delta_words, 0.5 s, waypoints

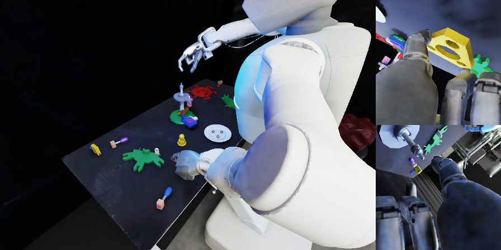R -3 350 935, -15 81 -57, 94 -6 -34, 42, tips -51 -68 202, -48 -121 203, -26 -75 100, -5 -78 93, 13 -85 83. L -4 559 462, -3 86 51, -100 -1 -5, 73, tips -53 57 199, -55 143 199, -25 77 99, -4 79 94, 15 84 84. Camera 622, 0 62 79, 100 0 0

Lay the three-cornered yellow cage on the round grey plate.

R open 3t500500500i500500500m500500500l500500500 L left 89 up 49 away 156 tipaway 1 cw 13 tipright 2 close 44t500500500
